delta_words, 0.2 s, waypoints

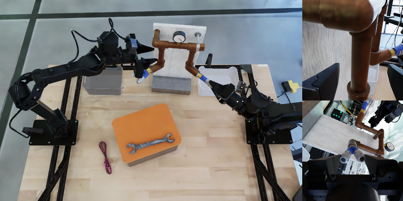R 244 796 450, -73 -1 69, -26 -92 -28, 58. L 4 712 541, 96 17 23, 23 0 -97, 48. Camera 1032, -1 90 43, 100 1 0

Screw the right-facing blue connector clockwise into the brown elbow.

R tipnear 17 ccw 1 tipleft 16 close 41 L left 1 up 1 near 1 tipaway 0 open 1
